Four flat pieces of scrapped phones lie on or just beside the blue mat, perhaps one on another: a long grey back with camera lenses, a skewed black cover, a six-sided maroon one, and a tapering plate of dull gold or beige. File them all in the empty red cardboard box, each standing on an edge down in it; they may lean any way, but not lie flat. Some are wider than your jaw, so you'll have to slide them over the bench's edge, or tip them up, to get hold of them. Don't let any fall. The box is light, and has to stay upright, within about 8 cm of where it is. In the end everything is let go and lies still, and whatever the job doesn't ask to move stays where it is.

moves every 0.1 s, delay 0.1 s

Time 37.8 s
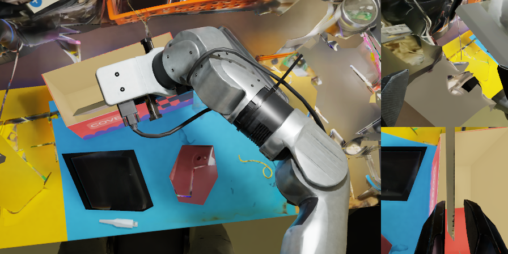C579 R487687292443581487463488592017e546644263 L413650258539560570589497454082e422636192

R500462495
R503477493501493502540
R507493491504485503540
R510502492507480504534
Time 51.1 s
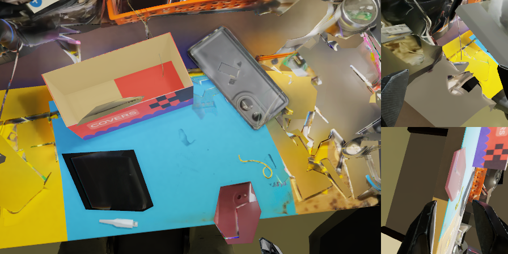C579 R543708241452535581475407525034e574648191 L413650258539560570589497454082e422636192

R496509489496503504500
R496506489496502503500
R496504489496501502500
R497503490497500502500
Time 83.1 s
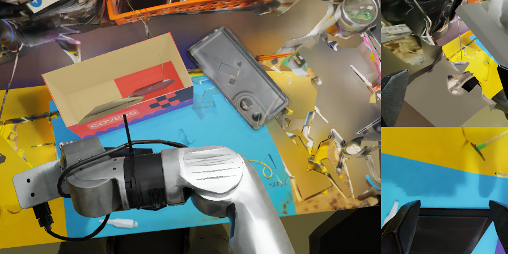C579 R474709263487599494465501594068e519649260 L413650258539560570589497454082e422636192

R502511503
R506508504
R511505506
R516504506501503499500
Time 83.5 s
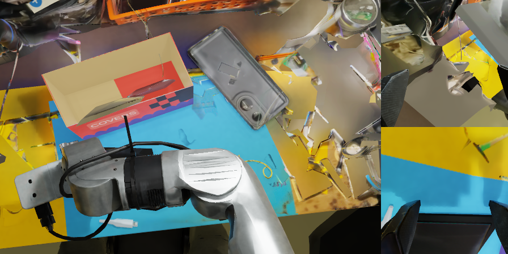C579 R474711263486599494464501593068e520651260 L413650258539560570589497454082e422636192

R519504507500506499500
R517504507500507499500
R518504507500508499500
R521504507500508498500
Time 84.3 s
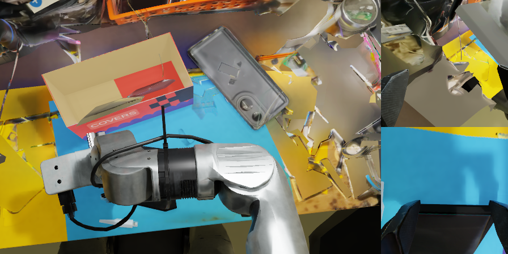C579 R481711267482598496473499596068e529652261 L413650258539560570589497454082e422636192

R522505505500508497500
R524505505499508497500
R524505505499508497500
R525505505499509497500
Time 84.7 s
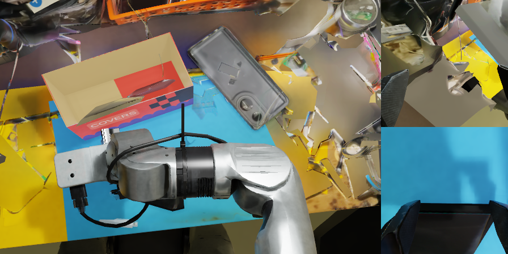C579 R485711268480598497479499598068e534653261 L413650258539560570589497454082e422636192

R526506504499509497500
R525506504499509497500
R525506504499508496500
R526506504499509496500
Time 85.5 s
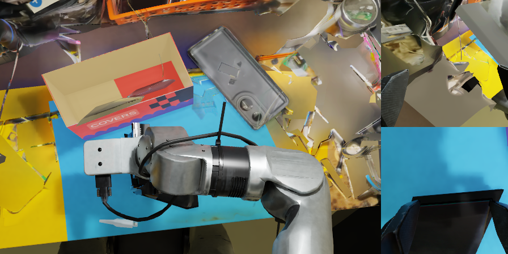C579 R494710270476597498492500600068e543654260 L413650258539560570589497454082e422636192

R524507501499507495500e512496499
R523507501499507495500
R521507500499506496500
R521507500499506495500
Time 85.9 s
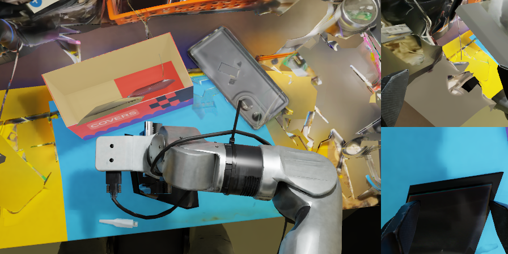C579 R497710271476597499498500600068e546654260 L413650258539560570589497454082e422636192

R521507500499505495500
R520507500499505495500
R520507499499505495500
R518507499499505495500
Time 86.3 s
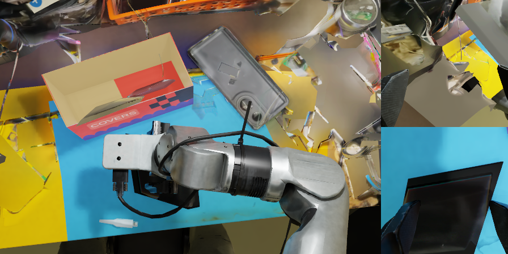C579 R500710271476597500500500600068e549654259 L413650258539560570589497454082e422636192

R519507499499505495500
R519507500499505495500
R520507499499505496500e510496499
R520507499499505496500e510495499
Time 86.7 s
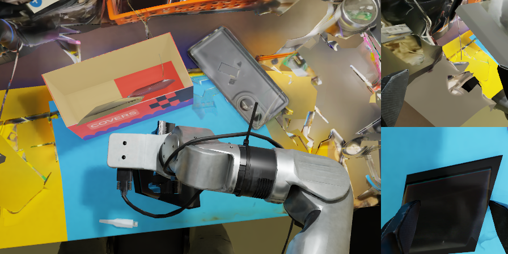C579 R501710272476597501503500600068e550654258 L413650258539560570589497454082e422636192

R520507499499505495500
R518507498499505495500
R519507498499505495500
R520507498499505495500
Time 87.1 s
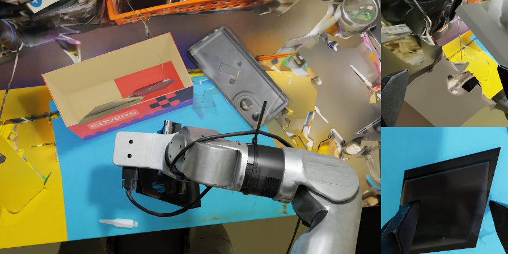C579 R503710272475597502506500600068e552652258 L413650258539560570589497454082e422636192

R518507498499504495500
R516507498499503495500
R515507498499503495500
R514507498499503495500
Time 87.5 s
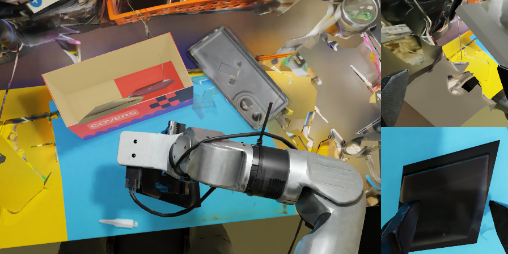C579 R504710272475597502508500600068e553652258 L413650258539560570589497454082e422636192

R514507498499503495500
R514507498499503495500
R514507498498502495500
R514507498498502495500
R509495498499502495500
R504483499499503495500
R500485500500494496500
R494490501502484499500
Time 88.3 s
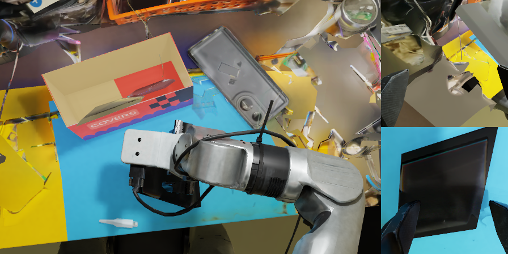C579 R507708272481598502509500600068e553651258 L413650258539560570589497454082e422636192

R499500499502478498500
R501504499503477498500
R500504500503477498500
R499503501503477498500
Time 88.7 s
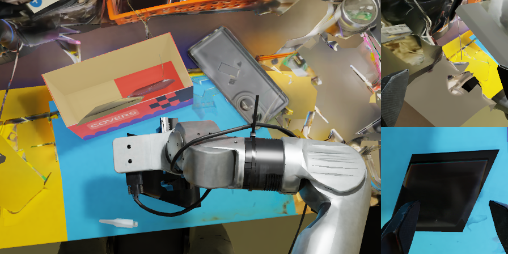C579 R504706272481598500484497599068e551644262 L413650258539560570589497454082e422636192

R499502502503477498500
R501503503503477498500
R501503503503477498500
R501502503504477498500
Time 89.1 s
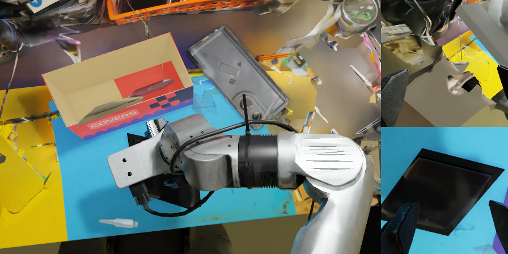C579 R503706272483599497457495590068e550640263 L413650258539560570589497454082e422636192

R500502503504477498500
R499502503503477498500
R499502504503477498500
R499501503504477498500
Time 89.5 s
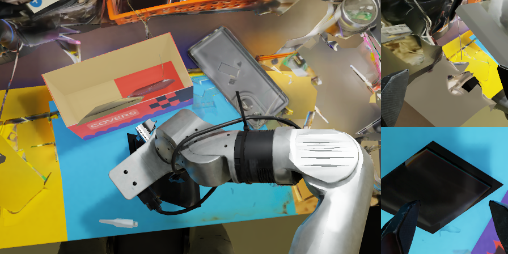C579 R503706272486599496433493574068e548637264 L413650258539560570589497454082e422636192

R500501503504477498500
R500501503504477498500
R500502503503477498500
R500502504503477498500
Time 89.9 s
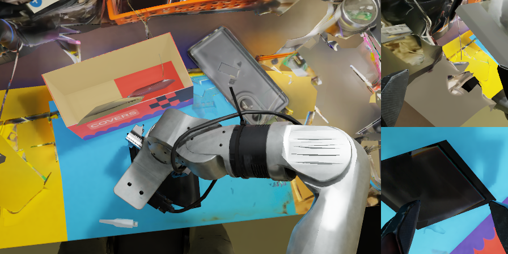C579 R502706271488599496415492551068e546635265 L413650258539560570589497454082e422636192

R499501504503477498500e497502500
R500501504504477499500e497502500
R499500505504477499500
R498500504503476499500
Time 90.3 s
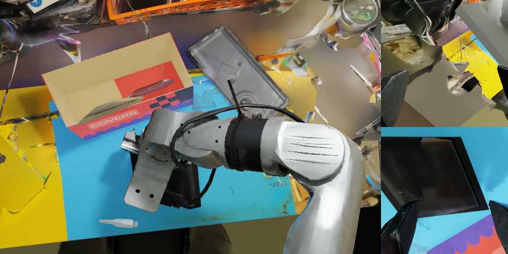C579 R501707272491599496403492525068e545635265 L413650258539560570589497454082e422636192

R499501504503477498500
R500501504503477498500
R500501504504477498500
R501501504504477498500
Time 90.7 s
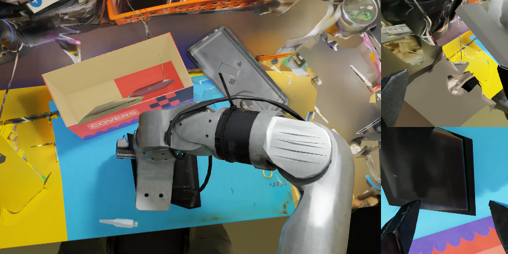C579 R500707272493600497400493495068e541634266 L413650258539560570589497454082e422636192

R501501504504478498500
R501501505503478498500
R501501505503478498500e493503500
R501501505503478498500e493503500
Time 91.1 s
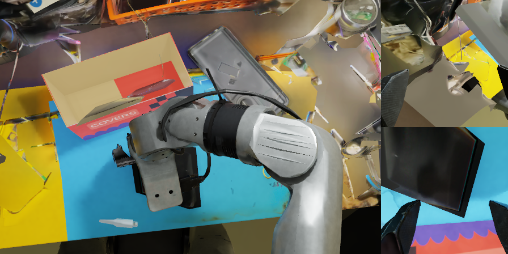C579 R500707273495600499406495467068e538633266 L413650258539560570589497454082e422636192

R499500505504478498500
R499500505504477498500
R499500506504478498500
R501500506504478498500
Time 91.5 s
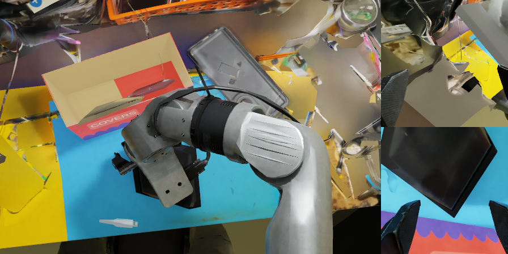C579 R499707274496600501419498441068e534633266 L413650258539560570589497454082e422636192

R502501505502486498500
R504501505501494499500
R504500504
R504500504
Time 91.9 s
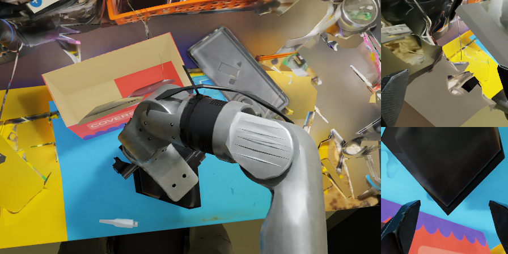C579 R499707274497600502430499429068e532633266 L413650258539560570589497454082e422636192

R503500504
R503500504
R503500503
R502500502
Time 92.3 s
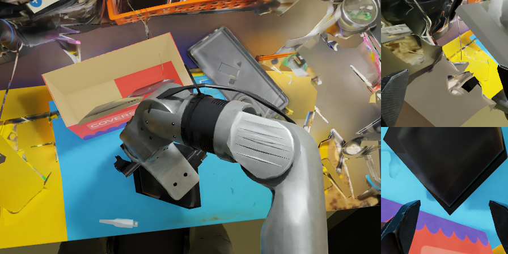C579 R499707275497600502430499429068e532633266 L413650258539560570589497454082e422636192

hold
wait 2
R500506501
R500512501
R500515500
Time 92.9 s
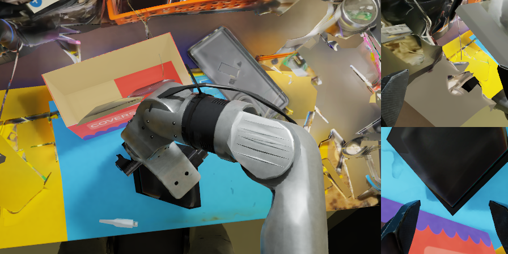C579 R500708275497600503429500429068e532633266 L413650258539560570589497454082e422636192

R500513498
R501511498
R505507494
R510504490
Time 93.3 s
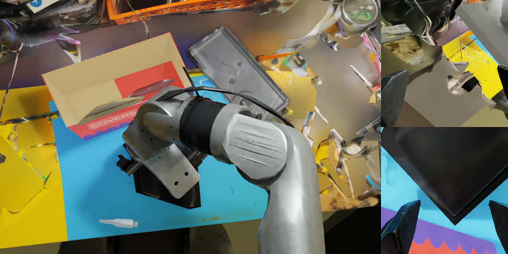C579 R500712276497600503429500429068e532636266 L413650258539560570589497454082e422636192

R510503488
R511503487
R512503487499498499500
R515503487
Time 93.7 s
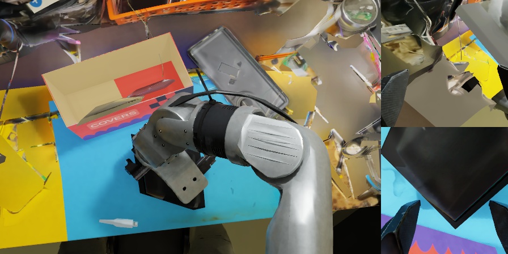C579 R504712274496600504429500430068e536635266 L413650258539560570589497454082e422636192

R515503487
R511503490
R511503490499498500500
R513503489
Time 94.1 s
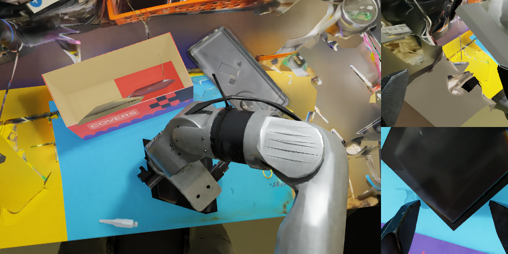C579 R508712272497600505429501429068e541635266 L413650258539560570589497454082e422636192

R516503487
R515503487498497499500
R511503489498497499500
R511503489
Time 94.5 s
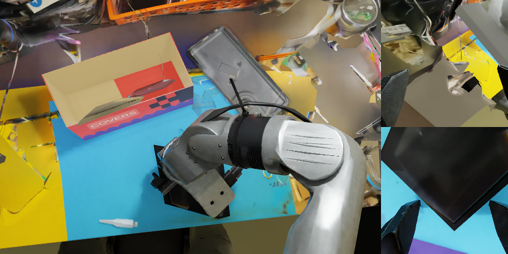C579 R513712269497600505430501429069e546634265 L413650258539560570589497454082e422636192

R514503488
R516503487
R516503487499498500500
R511503489499497500500
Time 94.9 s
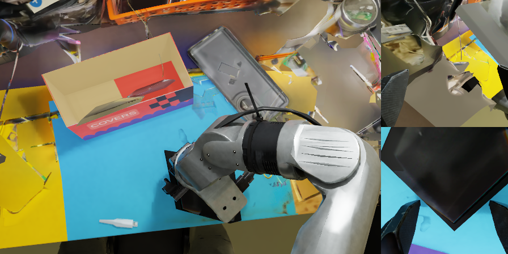C579 R517712267497600505430501428069e550634264 L413650258539560570589497454082e422636192

R511503489498497500500
R513503488498498499500
R517504486498498499500e516505493
R516503486498498499500e516505492
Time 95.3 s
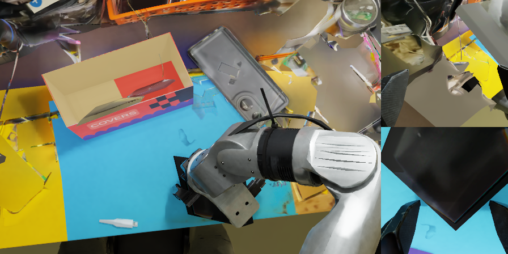C579 R521712265496600505431501427069e554633262 L413650258539560570589497454082e422636192

R512503489498497499500
R513503488497497499500
R513503488498498499500
R514503487498498499500
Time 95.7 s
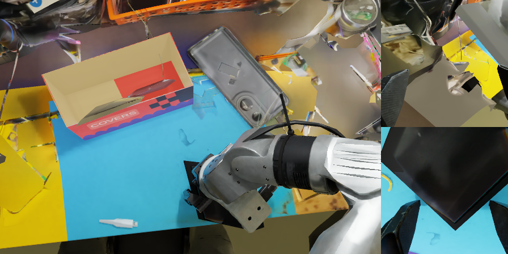C579 R526712264496600505432501426069e558633260 L413650258539560570589497454082e422636192

R512503487498498499500
R511504488497498499500
R510504488497498500500
R510503489497498500500
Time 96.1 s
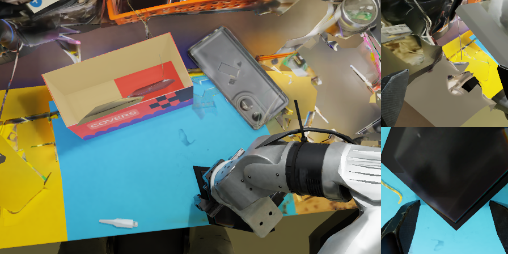C579 R529712262496600506433502426069e561633258 L413650258539560570589497454082e422636192

R510503488497498499500
R509502488497498499500
R507502489
R507502489
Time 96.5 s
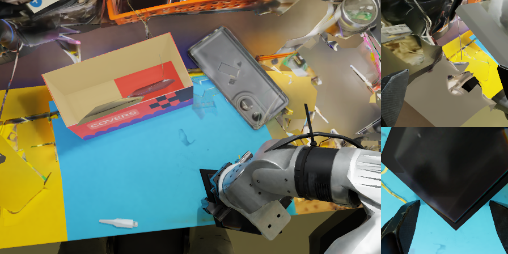C579 R532712261496600505434502425069e563632257 L413650258539560570589497454082e422636192

R505502490
R503494492
R500487493
R499489494
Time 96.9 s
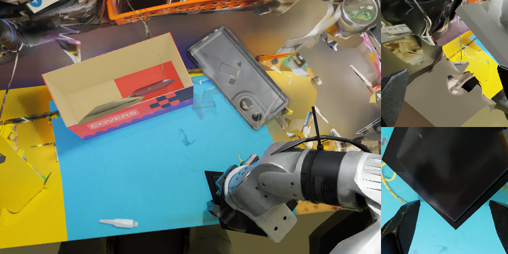C579 R534710260497600506435502424069e564631255 L413650258539560570589497454082e422636192

R498495492
R499500493
R498500495
R498500495
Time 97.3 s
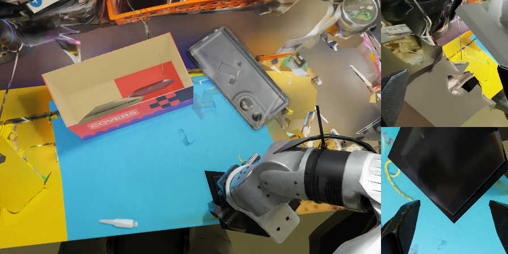C579 R534708260497600505435502424069e565629255 L413650258539560570589497454082e422636192

R498501495
R498501496
R499501497
R500501497
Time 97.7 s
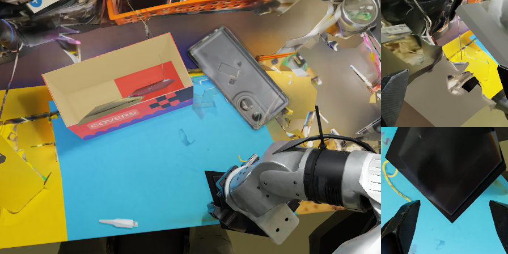C579 R533708259497600504435501424069e565629255 L413650258539560570589497454082e422636192

R500501498
hold
hold
hold
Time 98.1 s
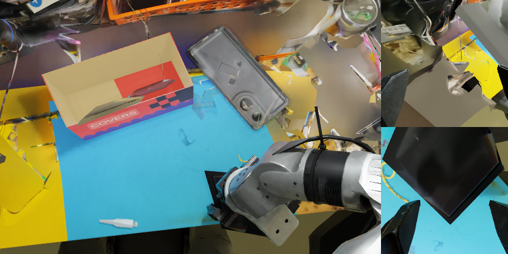C579 R533708259497600503435500424069e565629255 L413650258539560570589497454082e422636192

R501499498501505506465
R502498495501511513465
R502497495502513518479
R499497495502512519500
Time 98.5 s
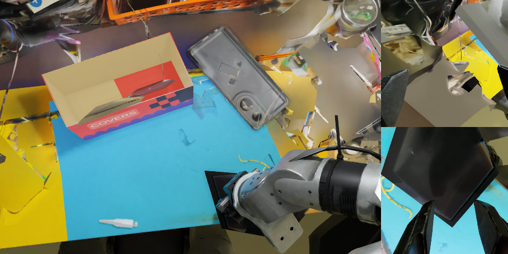C579 R535708257489599503428494431036e569629250 L413650258539560570589497454082e422636192

R498497496503512519500
R498496496503513519500
R500496496503513519500
R501497494502513518500
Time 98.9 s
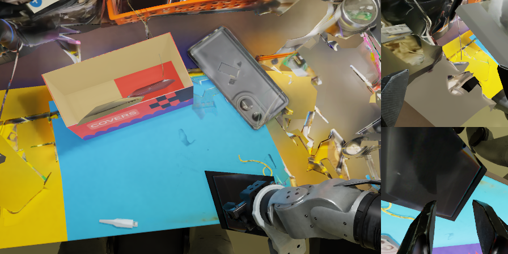C579 R535708254468594510419478445034e577628239 L413650258539560570589497454082e422636192

R501497493502513518500
R501496493502514518500
R503497494502515517500
R504497494502515517500
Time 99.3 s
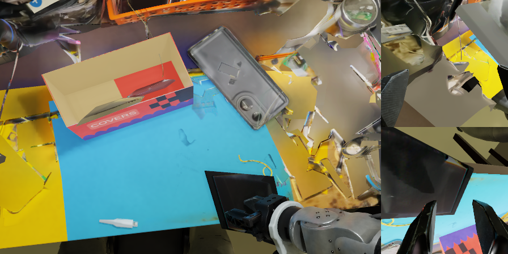C579 R535707252451585520417461459034e580628231 L413650258539560570589497454082e422636192

R505497493502516517500
R506497493502516516500
R508497493502517515500
R508498493501518515500
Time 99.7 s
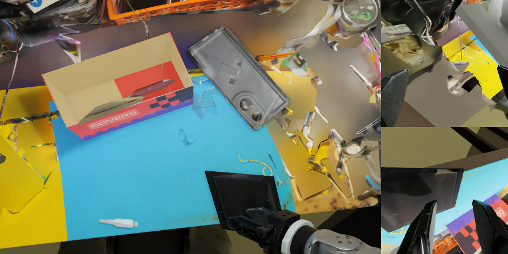C579 R535706249439572532421445474034e581630227 L413650258539560570589497454082e422636192

R508498491501519515500
R509498491500519514500
R511498490500519513500
R511499489500519513500
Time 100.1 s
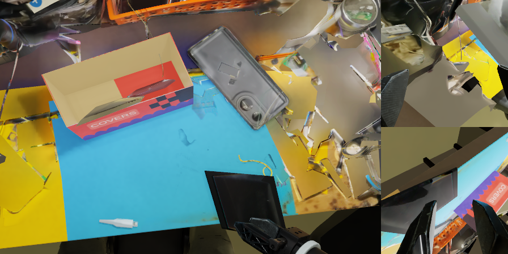C579 R536705247435559548429431490034e581634225 L413650258539560570589497454082e422636192

R512500488499520512500
R513501488498520511500
R514501488498521510500e501512483
R513500488498520509500e501511482
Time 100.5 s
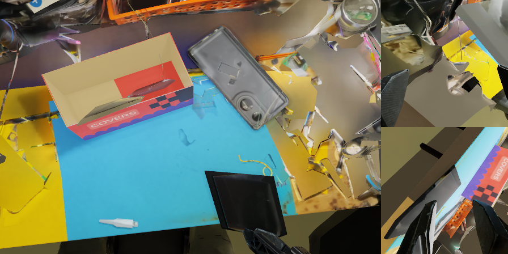C579 R539705244440549563441420506034e582640222 L413650258539560570589497454082e422636192

R509499492499513506500
R507500493499512506500
R507502490497513507500
R508503488496513506500
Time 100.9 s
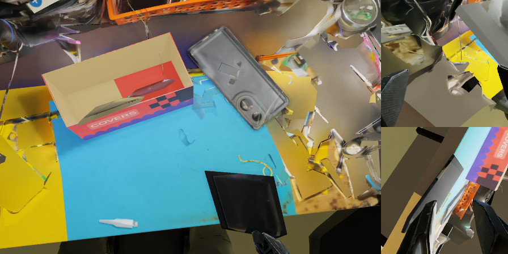C579 R541704243449543574451414516034e581644217 L413650258539560570589497454082e422636192

R508503489497512506500
R506504489497512507500
R506505488497513507500
R504504490497508504500
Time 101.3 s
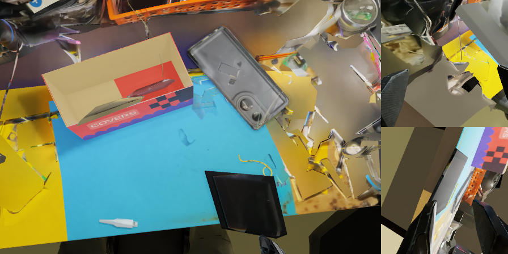C579 R543705242458540582462411524034e581647214 L413650258539560570589497454082e422636192

R503504491497507504500
R503505491497507505500
R503506489497508506500
R503506489497508506500
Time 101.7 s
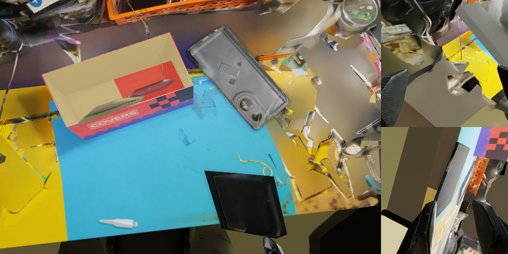C579 R544706242464537586470409527034e580649212 L413650258539560570589497454082e422636192

R502505490497506505500
R501505491497505504500
R501506491497504504500
R500507491497504504500
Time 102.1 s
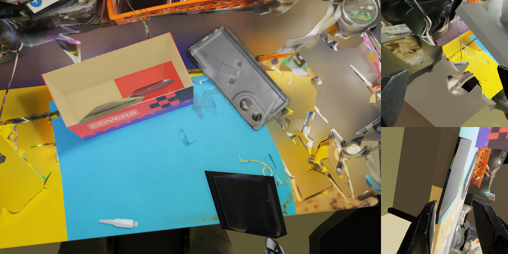C579 R545707242469535589477407529034e579652211 L413650258539560570589497454082e422636192

R500507491497505504500
R500507491497505504500
R500507491497505504500
R500507491498504504500e497503488
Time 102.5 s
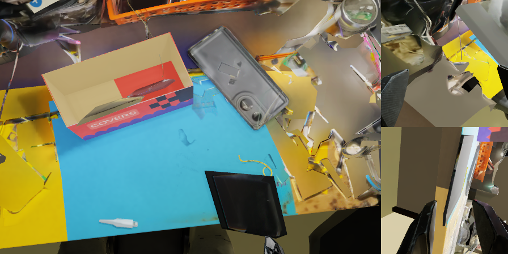C579 R545709242474533591484406530034e578654209 L413650258539560570589497454082e422636192

R500505491497503503500e498501488
R499502492
R497500494
R497501491498498501500
